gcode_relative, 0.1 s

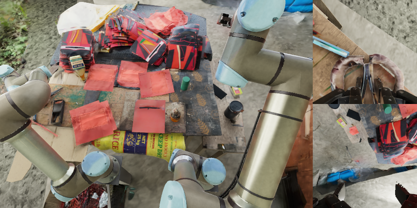R 423 -273 660, 72 -26 -64, 33 94 -1, 87. L 420 833 23, -1 -1 -100, 74 68 -1, 27. Camera -118 -14 1054, 48 3 -88, 6 -100 0

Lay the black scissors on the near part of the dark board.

T1 G91 G1 X0.0 Y0.0 Z0.0 A0.0 B0.0 C0.0 S87.6
T2 G91 G1 X0.3 Y0.3 Z11.3 A0.0 B0.0 C0.0 S0.0
